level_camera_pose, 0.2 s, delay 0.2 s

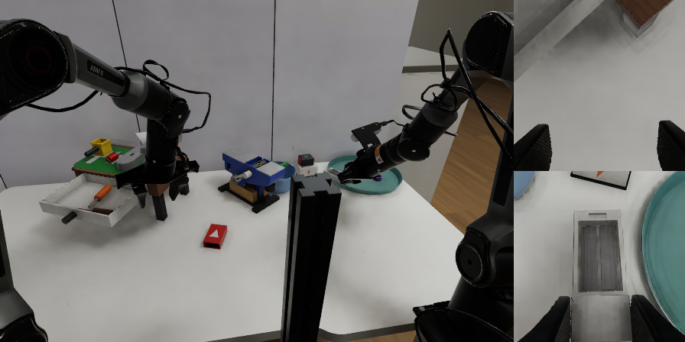R 241 414 688, -33 73 60, 85 -3 52, 32. L -214 376 537, -26 95 17, 81 12 58, 59. Camera 498, 0 50 87, 100 0 0
R560603422467573560585497552032 L447594384474595517581512558059

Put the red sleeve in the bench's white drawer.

R560603422467573560586497551000 L460601386486598515596510528060
